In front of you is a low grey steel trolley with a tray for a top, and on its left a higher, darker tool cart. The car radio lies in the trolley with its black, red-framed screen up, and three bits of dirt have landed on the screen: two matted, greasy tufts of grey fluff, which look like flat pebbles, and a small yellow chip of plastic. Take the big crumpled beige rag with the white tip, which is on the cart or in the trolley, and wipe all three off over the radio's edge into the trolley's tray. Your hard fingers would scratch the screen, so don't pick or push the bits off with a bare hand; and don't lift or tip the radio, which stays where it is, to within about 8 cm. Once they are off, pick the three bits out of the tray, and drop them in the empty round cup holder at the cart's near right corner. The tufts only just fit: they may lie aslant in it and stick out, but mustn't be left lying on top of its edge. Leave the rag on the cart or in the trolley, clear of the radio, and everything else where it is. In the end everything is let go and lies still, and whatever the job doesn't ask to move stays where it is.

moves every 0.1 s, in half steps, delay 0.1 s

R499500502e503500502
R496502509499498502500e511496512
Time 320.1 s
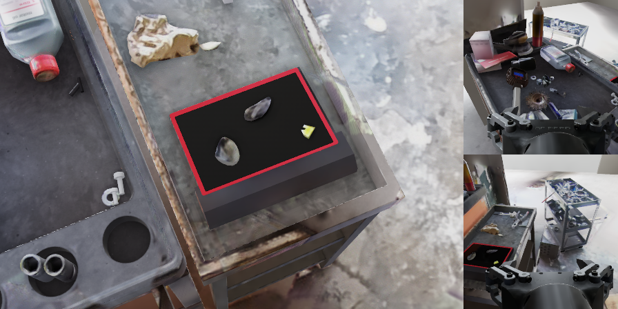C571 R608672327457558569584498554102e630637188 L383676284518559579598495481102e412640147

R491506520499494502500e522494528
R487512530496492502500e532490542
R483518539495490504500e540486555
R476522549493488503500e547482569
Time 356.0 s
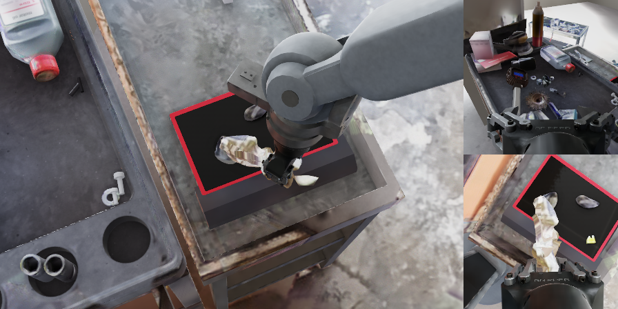C571 R517731321502600498547501588034e581594322 L383676284518559579598495481102e412640147

R495502528503464499490
R492502526503466499490e450470495
R492500526503466499490e446468494
R490500525503466499490
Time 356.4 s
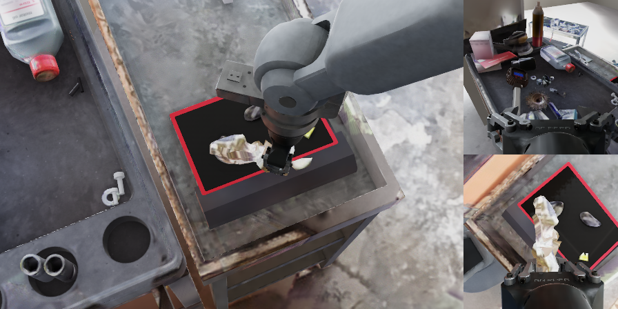C571 R515732325502600499526500597034e572588321 L383676284518559579598495481102e412640147

R496498517503480499490
R494500515502482501490e455474491
R493502514500474500490e448472488
R499498519504478498490
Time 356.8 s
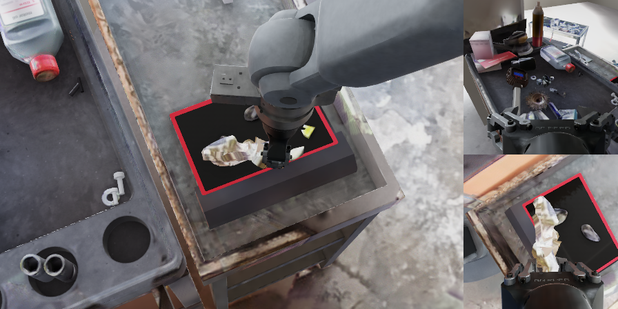C571 R513733327501600499508500600034e565584321 L383676284518559579598495481102e412640147

R496500517503484499490
R494502513500482500490
R493502514502482501490
R494502513502486501490
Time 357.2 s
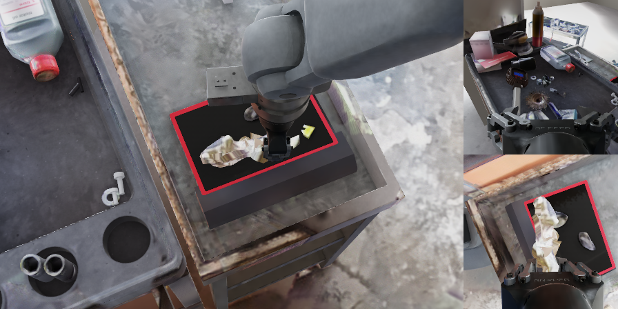C571 R512733330501600501492499600034e560583320 L383676284518559579598495481102e412640147

R498502506500492500490
R495502507500492500490
R495504507502490501490
R494504508502488501490
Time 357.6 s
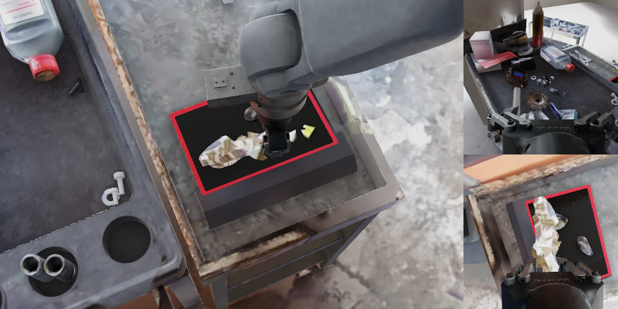C571 R512734331501600501486499599034e558583320 L383676284518559579598495481102e412640147

R495504507500488500490
R494504508500488500490e505512506
R496504509502490501490e513514506
R493504507501490503490
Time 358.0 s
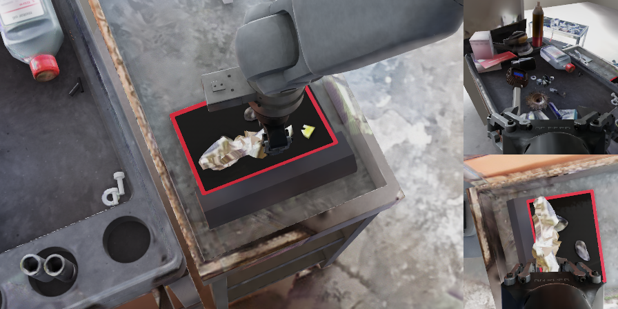C571 R511735333501600501477499597034e557584320 L383676284518559579598495481102e412640147

R491502506501488503490
R493504507500488500490
R494506508500486500490e507514507
R494504508502490501490e516516509
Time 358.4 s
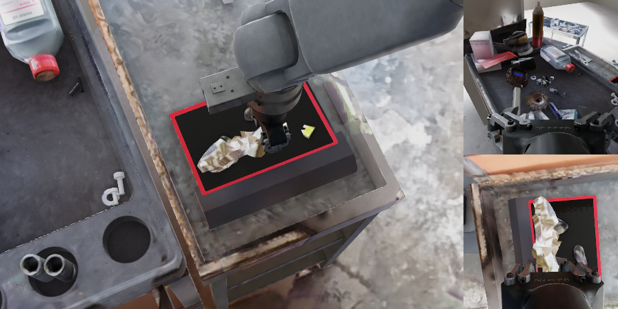C571 R510736334500600501468499595034e557586321 L383676284518559579598495481102e412640147

R495500504
R496498499
hold
hold
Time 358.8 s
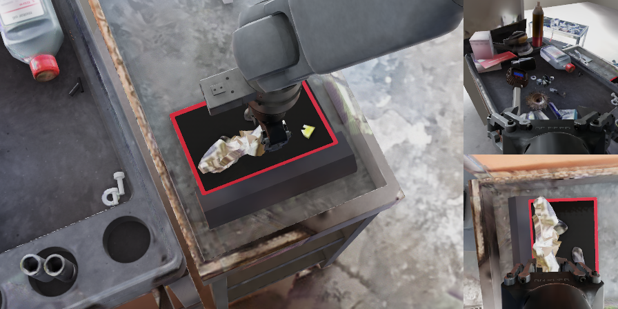C571 R509737335500600501466499594034e559587322 L383676284518559579598495481102e412640147

hold
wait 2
R502490494498498503490
R505480486497496508490
R506478485496496509490
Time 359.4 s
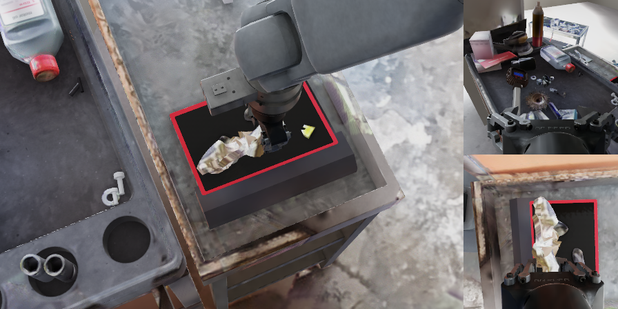C571 R509735334498600501465499594034e561587322 L383676284518559579598495481102e412640147

R510490478496496509490e547500499
R511500474497496508490e548508501
R510504465496496509490
R506502467496496509490
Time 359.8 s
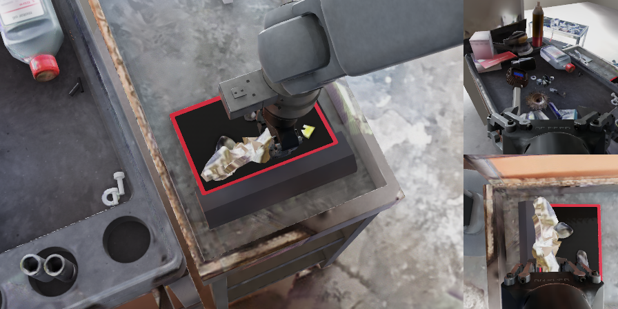C571 R511733330491600498462498593034e569586321 L383676284518559579598495481102e412640147

R507514483497498505490
R505526496498498503490
R503528499
R500524510
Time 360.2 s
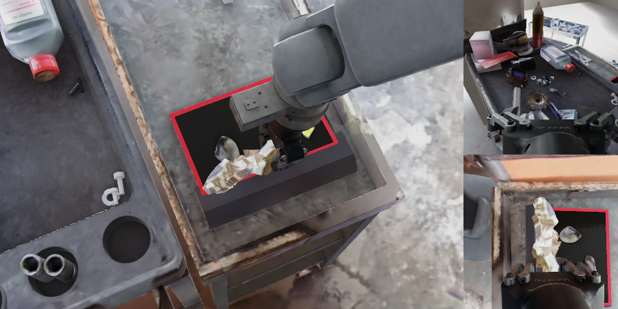C571 R511737326487599496461499592034e572589322 L383676284518559579598495481102e412640147

R496522517e502528511
R495524521e502532511
R493522517
R491520520
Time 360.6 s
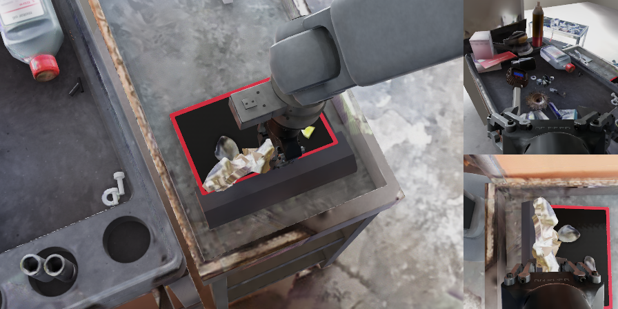C571 R511740329487599496461499592034e572593324 L383676284518559579598495481102e412640147

R490520522
R490518522
R492516519e504526508
R492512519e508524506
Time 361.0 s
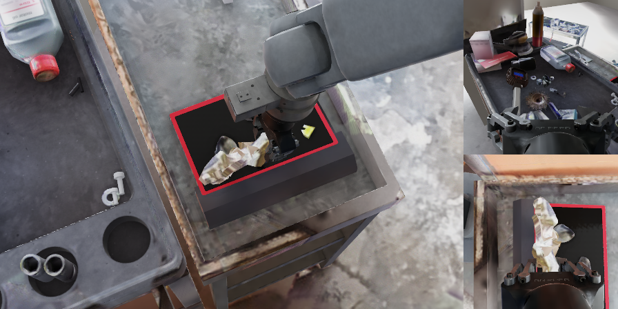C571 R509744333487599496460498592034e570597325 L383676284518559579598495481102e412640147

R492508519
R492504521
R492506519
R493506517
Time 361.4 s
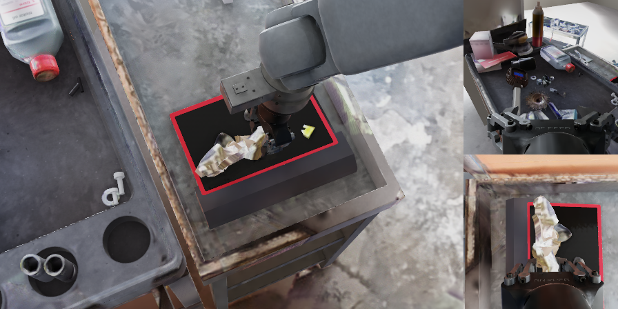C571 R507745336487599496461499592034e571600326 L383676284518559579598495481102e412640147

R494506515e505516503
R495504514e508516503
R495504511
R496502512
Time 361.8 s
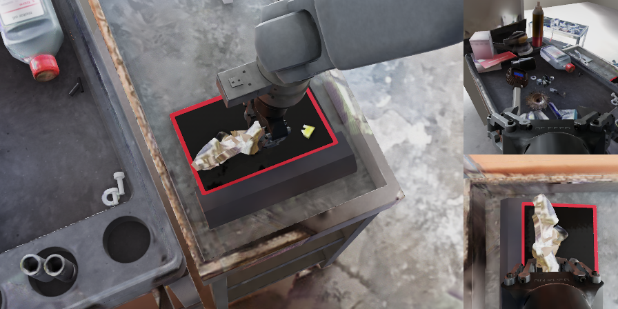C571 R506746338487599496461499592034e570602326 L383676284518559579598495481102e412640147

R496504512
R495504511
R496504509
R496502509e506514502
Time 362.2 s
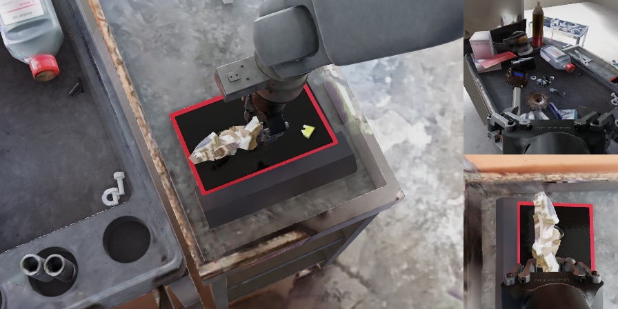C571 R506746340487599496461499592034e570603327 L383676284518559579598495481102e412640147

R496502509e508516503
R495504511
R495504511
R495504511
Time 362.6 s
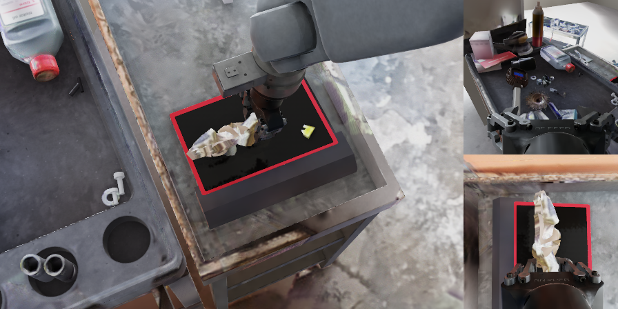C571 R505747342487599496461499592034e571605327 L383676284518559579598495481102e412640147

R495502511
R497502508
R498502503
Re507508500
